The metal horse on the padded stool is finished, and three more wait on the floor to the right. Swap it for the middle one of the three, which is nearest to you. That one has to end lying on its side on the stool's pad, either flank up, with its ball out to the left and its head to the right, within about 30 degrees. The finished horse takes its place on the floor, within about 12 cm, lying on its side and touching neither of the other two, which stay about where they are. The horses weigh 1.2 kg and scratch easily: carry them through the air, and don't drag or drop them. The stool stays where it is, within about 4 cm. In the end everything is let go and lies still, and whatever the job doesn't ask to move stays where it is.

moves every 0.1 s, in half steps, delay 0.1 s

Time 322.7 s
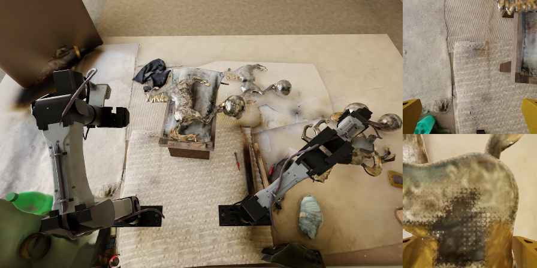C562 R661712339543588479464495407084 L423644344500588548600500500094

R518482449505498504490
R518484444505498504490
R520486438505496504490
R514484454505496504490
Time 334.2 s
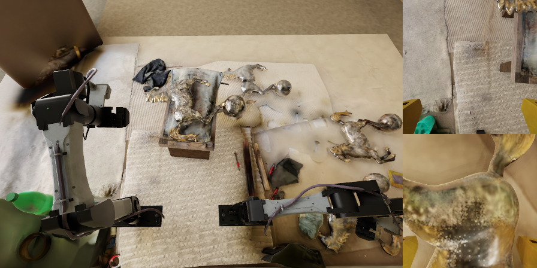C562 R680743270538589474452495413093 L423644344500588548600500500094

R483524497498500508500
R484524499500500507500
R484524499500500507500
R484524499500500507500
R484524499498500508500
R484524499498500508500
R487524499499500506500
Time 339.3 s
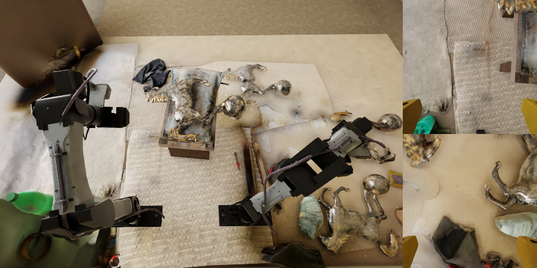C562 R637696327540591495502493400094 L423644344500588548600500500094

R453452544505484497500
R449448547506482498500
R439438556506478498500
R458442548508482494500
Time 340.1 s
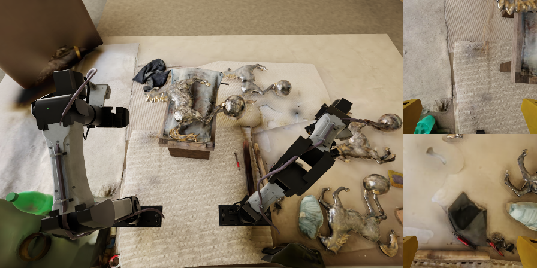C562 R621688341538593501522492403094 L423644344500588548600500500094

R456436545511482495500
R448436545509480496500
R435430554509476496500
R453436544511482495500
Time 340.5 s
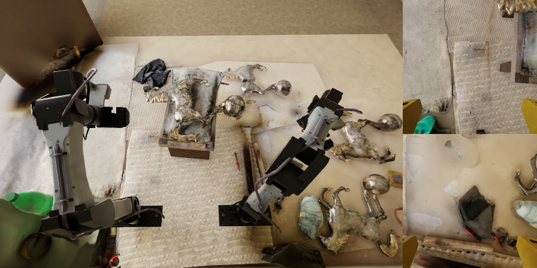C562 R613683347537593506532493405094 L423644344500588548600500500094

R452436540509482496500
R445436540508480497500
R433430551511476498500
R451442541511480498500
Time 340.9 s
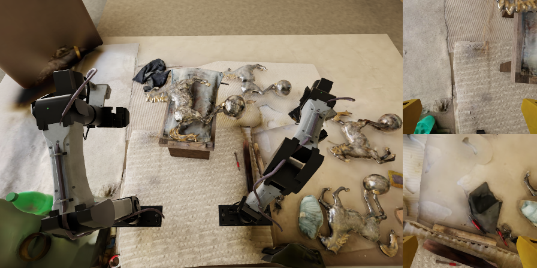C562 R604677354536593510542494409094 L423644344500588548600500500094

R450442537509482499500
R442442535507480500500
R428436547509474499500
R445452537507480500500
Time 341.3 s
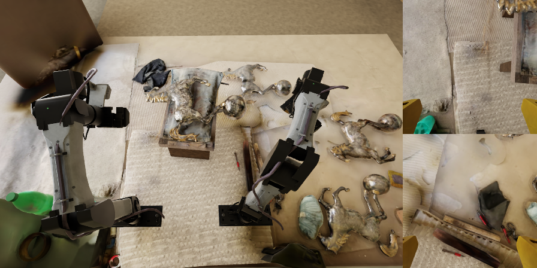C562 R596670359534593516551496414094 L423644344500588548600500500094

R445456533506480501500
R439458532504478502500
R425456539504474502500
R442468532503480501500
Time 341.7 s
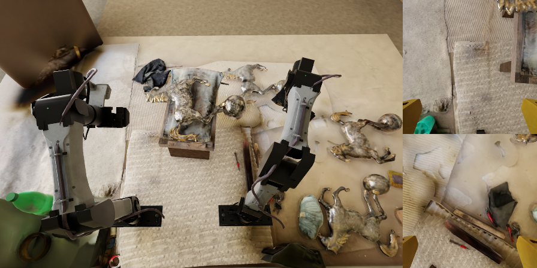C562 R586663364532592522560498420094 L423644344500588548600500500094

R441470531501480502500
R434468528499478503500
R422462534501472502500
R440470526504478502500
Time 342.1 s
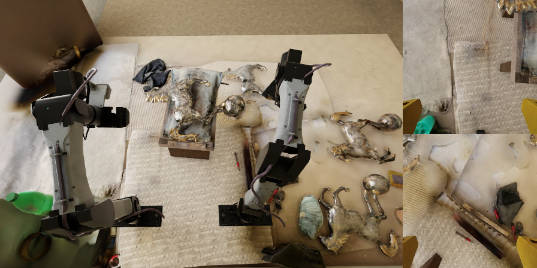C562 R577658369529592525568498427094 L423644344500588548600500500094

R439474525504478502500
R431476523503476501500
R413472528504472502500
R431478520503478501500
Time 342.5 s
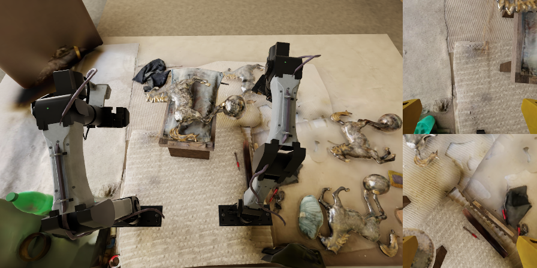C562 R566654372525592530576500435094 L423644344500588548600500500094

R435480518504478502500
R428482515503474501500
R411480519506470501500
R430486514504476502500
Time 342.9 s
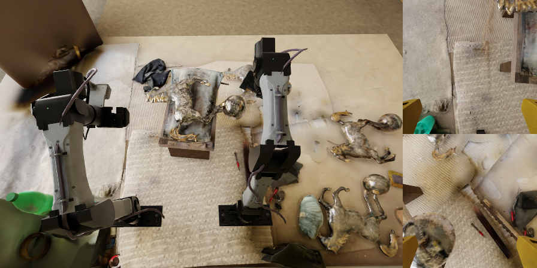C562 R555651376521591535583502444094 L423644344500588548600500500094

R430490511503476501500
R426490512503474501500
R407490513503470501500
R430490511503476501500
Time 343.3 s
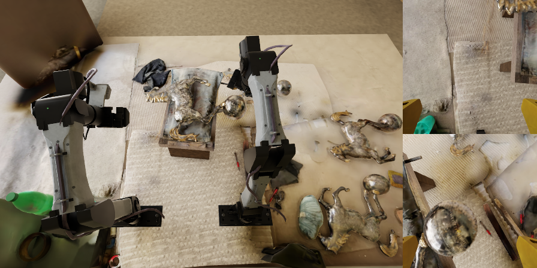C562 R544649377516591539589504454094 L423644344500588548600500500094

R430494507503476501500
R423498504503474501500
R406498504503470501500
R427500504501476502500
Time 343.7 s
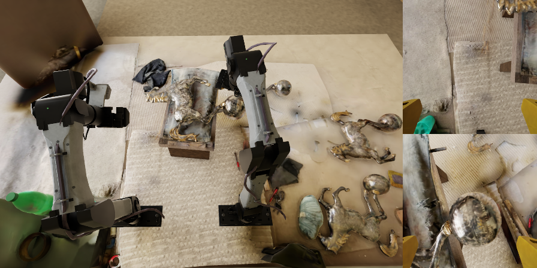C562 R532649378511590542593505464094 L423644344500588548600500500094

R429500502501476502500
R423498501504476502500
R405496499506470501500
R426498497504476502500
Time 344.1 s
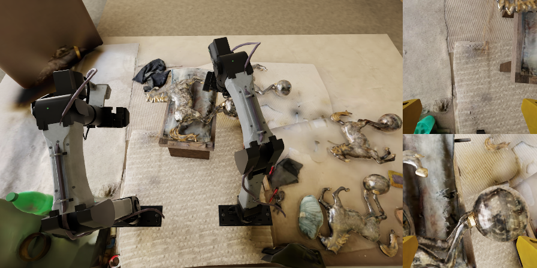C562 R520650378506590543597506475094 L423644344500588548600500500094

R428500494503476501500
R424500491503476501500
R408502485501470502500
R428502491501476502500
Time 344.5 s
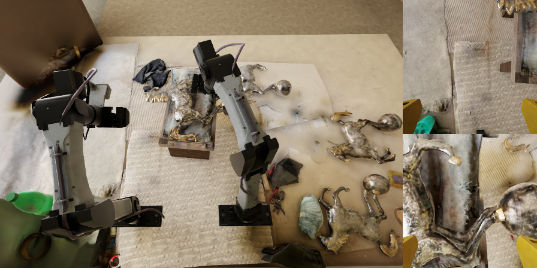C562 R508650377500589545599507486094 L423644344500588548600500500094

R432498489501478502500
R432496486503478501500
R427496482503476501500
R437498485503478501500
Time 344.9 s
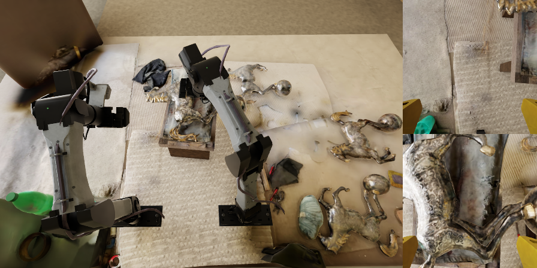C562 R498651375495589545600508496094 L423644344500588548600500500094

R449496489503482501500
R457494490501484502500
R463494492501486502500
R467496491501488502500
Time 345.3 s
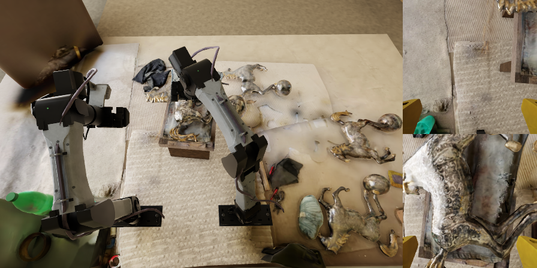C562 R491651373492589545600508503094 L423644344500588548600500500094

R469498490500488500500
R469496490500488500500
R469498490501488502500
R470498489500488500500
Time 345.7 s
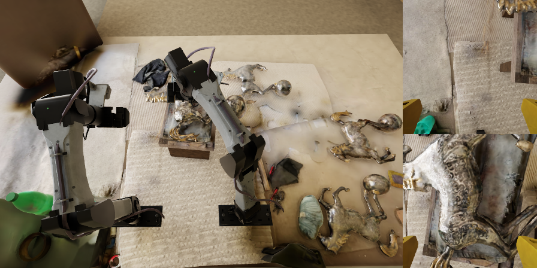C562 R488651372490589545599508506094 L423644344500588548600500500094

R476498490500490500500
R483498492500490500500
R487498495500492500500
R488498496500492500500
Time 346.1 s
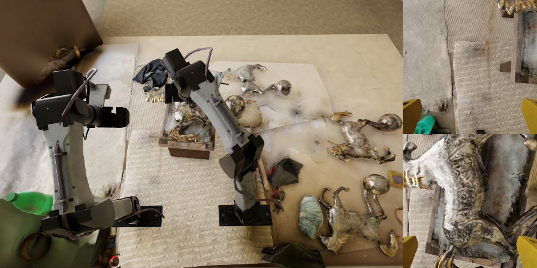C562 R486651371489589545599509507094 L423644344500588548600500500094

R489498495500492500500
R488498496500492500500
R489498495500494500500
R489498495500494500500
R489498495502494499500
R489498495502494499500
R489498495500494500500
R489498495499494498500
R489498495499494498500
R489498495500494500500
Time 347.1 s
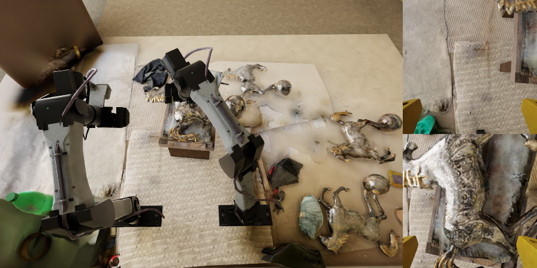C562 R486651371489589545599509508094 L423644344500588548600500500094

R489498495502494499500
R489498495502494499500
R491498494500494500500
R491498494500494500500
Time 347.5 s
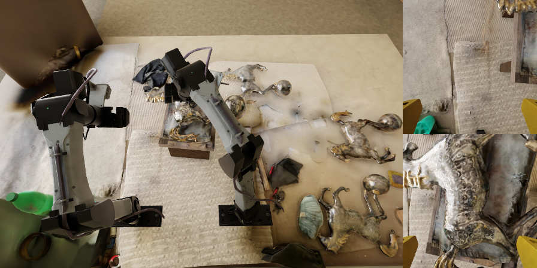C562 R486651371488589545599509508094 L423644344500588548600500500094

R491498494500494500500
R491498494500494500500
R491498494500494500500
R491498494500494500500
R491498494499494498500
R494498495
R496498498
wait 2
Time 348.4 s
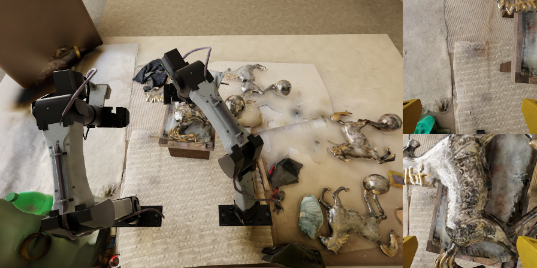C562 R485651371488589544599509510094 L423644344500588548600500500094

R493520507499500498500
R490540517495502496500
R488568525491506494500
R488592528486508490500
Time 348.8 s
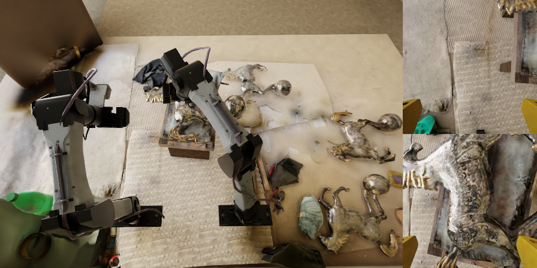C562 R484652373488589545599509510094 L423644344500588548600500500094

R493582522487508492500
R499578523490510492500
R501568523492510496500
R504560519494510495500
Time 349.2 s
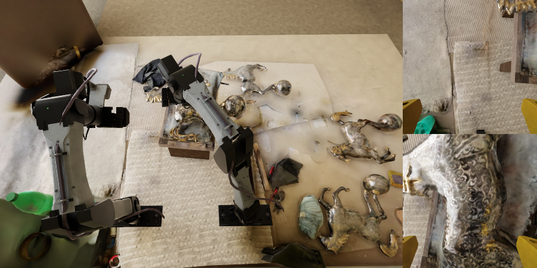C562 R481664377491591540599506509094 L423644344500588548600500500094

R510560518494510495500
R512554518495510496500
R514550517495508496500
R515546514495508496500
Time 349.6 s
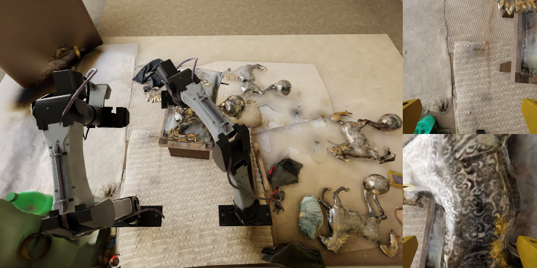C562 R479670379491591540599506508094 L423644344500588548600500500094

R515542511495508496500
R515542511495508496500
R513546513495508496500
R513550513493506497500
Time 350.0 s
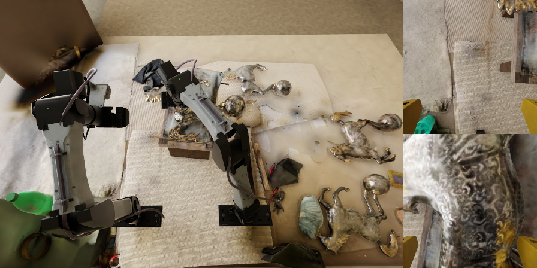C562 R479672380493591541600505508094 L423644344500588548600500500094

R512554511492506498500
R511554509492506498500
R510552508490504500500
R508552504488504501500
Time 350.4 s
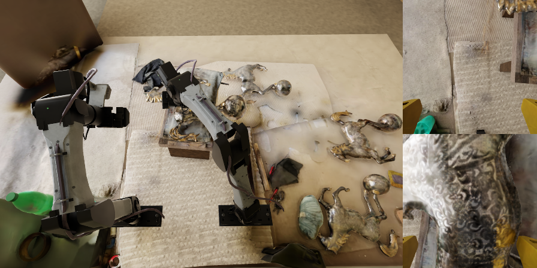C562 R480673381494590543600503507094 L423644344500588548600500500094

R507550503488504501500
R507550503487504499500
R508550502487504499500
R507550503488504501500
R507550503488504501500
R507550503488504501500
R511524498488504501500
R513498494488504501500
R513498494488504501500
R508496504495504503500
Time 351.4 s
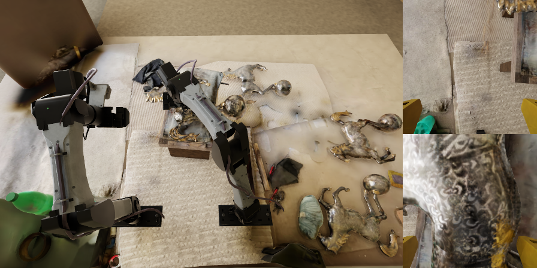C562 R480674380495592539600502507094 L423644344500588548600500500094

R510506510499506503500
R511518512498506501500
R512524511498506501500
R513530508497506499500
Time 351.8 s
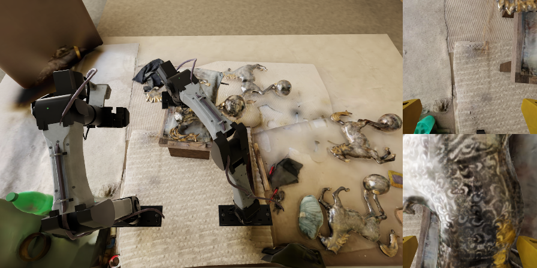C562 R479673380493592539600504508094 L423644344500588548600500500094

R513536508497506499500
R514540507494506499500
R512546507493504500500
R511544505493504500500
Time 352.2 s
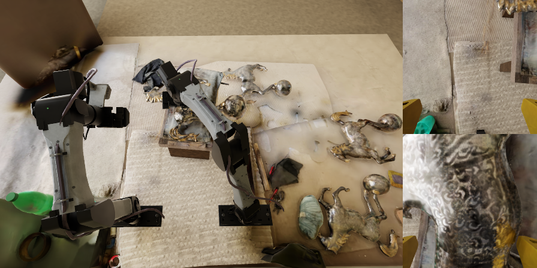C562 R480673381494591541600503507094 L423644344500588548600500500094

R509544503490504500500
R509542503490504500500
R508542502490504500500
R509542503490504500500
R509542503490504500500
R509542503490504500500
R509542503490504500500
R508542502490504500500
R514508488490504500500
R517476476490504500500
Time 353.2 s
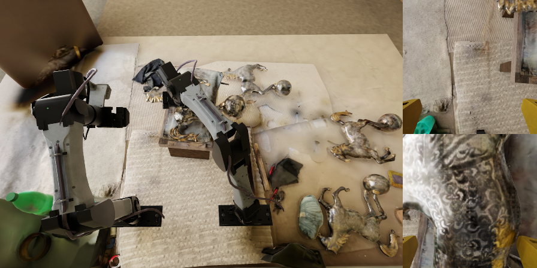C562 R480673381494591542600503507094 L423644344500588548600500500094

R515474480491504501500
R507472503502506506500
R505490507501506504500
R503500505499506503500
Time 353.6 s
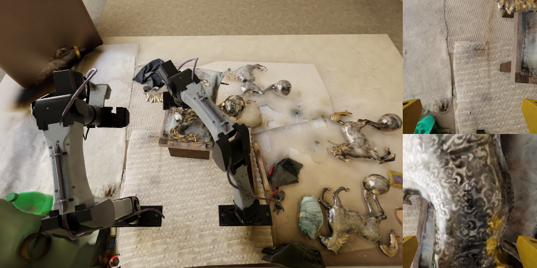C562 R481671378494593537600503507094 L423644344500588548600500500094

R505498507501506502500
R507500507501506502500
R507500507501506502500
R507500507501508502500
R507500507501508502500
R507500507501508502500
R507500507501506502500
R507500507501506502500
R506500505501506502500
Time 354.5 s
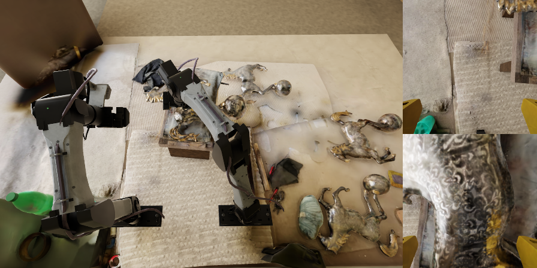C562 R481671378494593537600503507094 L423644344500588548600500500094

R506500505
R506500505
R506500505
R506500505
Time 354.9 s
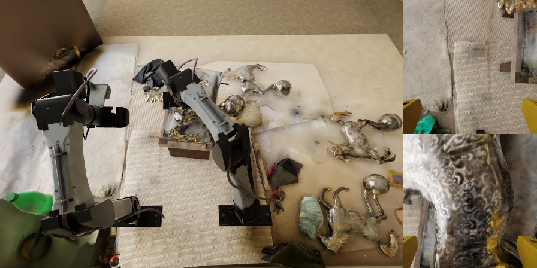C562 R481671378494593537600504507094 L423644344500588548600500500094

R506500505
R506500505
R505500504
R504502502
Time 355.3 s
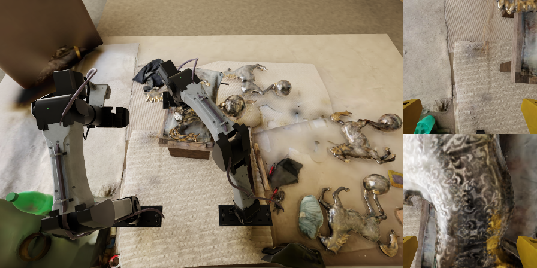C562 R481671378494592538600504506094 L423644344500588548600500500094

hold
R504502499
R504502499
R504502499
R504502499
R504502499
R504502499
R504502499
R509506499
R513512501
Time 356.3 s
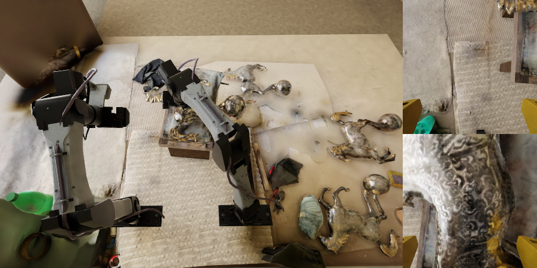C562 R480671378494592538600505505094 L423644344500588548600500500094

R514518500
R516518499
R512512499
R509510499
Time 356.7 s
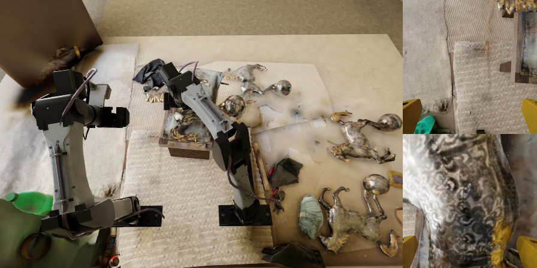C562 R481675379494593538600504504094 L423644344500588548600500500094

R507506500
R509506499
R510504500
R510506500
